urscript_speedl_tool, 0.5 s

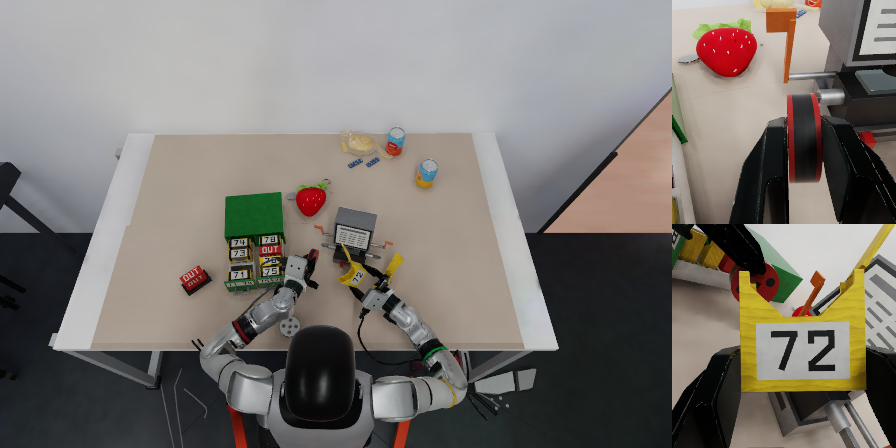R 81 1005 428, -73 4 68, 52 -62 59, 62. L -51 1011 484, 36 25 90, 93 -6 -36, 17. Camera 1107, 2 86 51, 100 -2 0

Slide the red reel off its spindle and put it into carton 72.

speedl(in_tool([0.002, -0.006, 0.006, 0.01, 0.02, -0.02]), a=5) # right
rq_move(77) # right
speedl(in_tool([0.017, 0.040, -0.079, -0.42, 0.00, -0.12]), a=5) # left
rq_move(213) # left
